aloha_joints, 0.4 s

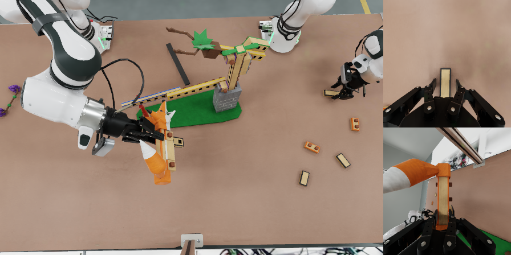R joints -7 25 39 -93 43 140 -5, 655 -84 376, 16 79 -60, 12 -62 -78, 31. L joints 112 32 -67 -147 37 142 112, 323 735 23, -6 -24 -97, -99 17 2, 58. Camera 867 30 1046, -34 -1 -94, 2 100 -2
[1.949, 0.556, -1.176, -2.572, 0.653, 2.482, 1.949, 0.65, -0.128, 0.432, 0.676, -1.619, 0.752, 2.439, -0.092, 0.35]

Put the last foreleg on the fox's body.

[1.949, 0.580, -1.164, -2.579, 0.652, 2.495, 1.958, 0.64, -0.128, 0.432, 0.676, -1.619, 0.752, 2.439, -0.092, 0.00]
